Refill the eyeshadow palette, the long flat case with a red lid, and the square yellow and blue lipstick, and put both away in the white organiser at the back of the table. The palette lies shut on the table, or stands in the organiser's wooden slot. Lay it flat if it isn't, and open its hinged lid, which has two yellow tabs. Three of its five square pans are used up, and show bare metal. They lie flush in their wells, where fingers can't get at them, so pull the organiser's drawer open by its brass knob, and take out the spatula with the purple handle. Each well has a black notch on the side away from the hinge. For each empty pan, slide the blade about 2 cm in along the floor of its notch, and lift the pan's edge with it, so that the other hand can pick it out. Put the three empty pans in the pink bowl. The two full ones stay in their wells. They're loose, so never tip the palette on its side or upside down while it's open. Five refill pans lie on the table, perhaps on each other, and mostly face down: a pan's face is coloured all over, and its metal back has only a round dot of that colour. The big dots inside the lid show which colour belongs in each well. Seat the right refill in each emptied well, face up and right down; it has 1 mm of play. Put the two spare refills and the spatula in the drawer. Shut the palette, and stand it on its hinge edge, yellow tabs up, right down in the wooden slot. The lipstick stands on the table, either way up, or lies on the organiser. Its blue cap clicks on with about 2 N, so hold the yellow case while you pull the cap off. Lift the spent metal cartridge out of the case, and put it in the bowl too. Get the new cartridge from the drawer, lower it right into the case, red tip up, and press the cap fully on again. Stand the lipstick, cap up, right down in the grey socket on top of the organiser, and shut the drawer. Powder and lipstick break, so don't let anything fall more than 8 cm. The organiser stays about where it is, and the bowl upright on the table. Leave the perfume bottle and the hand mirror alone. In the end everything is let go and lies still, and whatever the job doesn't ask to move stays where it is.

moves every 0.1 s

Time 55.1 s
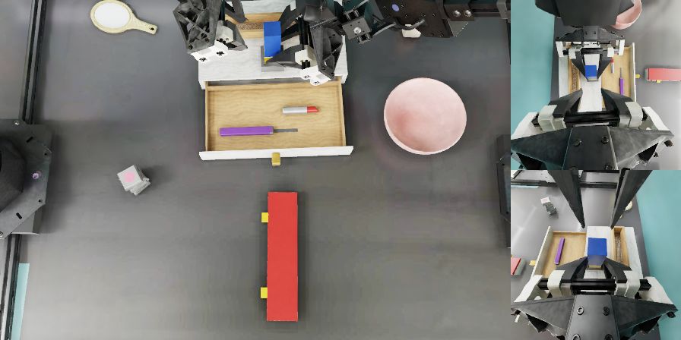C577 R501686341418557495495501600025 L493672342550586501502500400043

R499498501 L518502499
R499498501 L518503499
R498498501 L516502497
R499498501 L513502496
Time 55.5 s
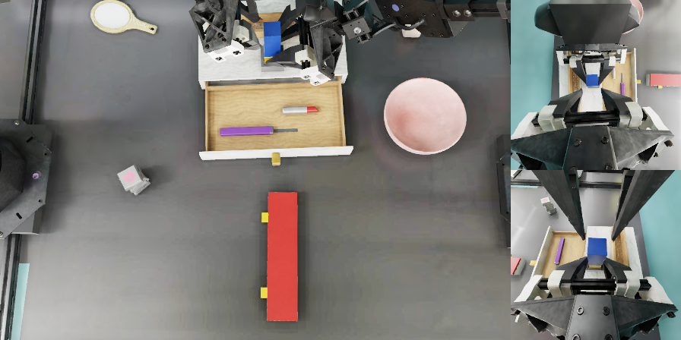C577 R501686341418557495495501600025 L499673342550586501503500400043

R498498501 L511501497
R498498501 L510501497
R498498501 L510501497
R498498501 L510502497
